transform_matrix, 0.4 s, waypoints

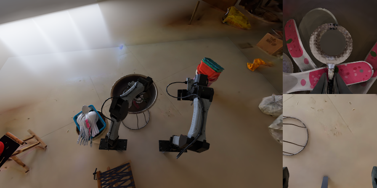R 273 -278 682, 46 0 -89, -1 -100 0, 98. L 392 82 504, 30 42 -86, 80 -60 -2, 10. Camera -133 8 1352, 52 2 -85, 3 -100 0
right matrix: 0.890 -0.010 0.455 0.273 -0.009 -1.000 -0.004 -0.278 0.455 -0.001 -0.890 0.682; gripper: 0.098
left matrix: 0.527 0.797 0.296 0.392 0.674 -0.604 0.425 0.082 0.517 -0.024 -0.856 0.504; gripper: 0.010

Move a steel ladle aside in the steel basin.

left matrix: 0.520 0.801 0.295 0.393 0.690 -0.598 0.407 0.082 0.503 -0.009 -0.864 0.510; gripper: 0.000
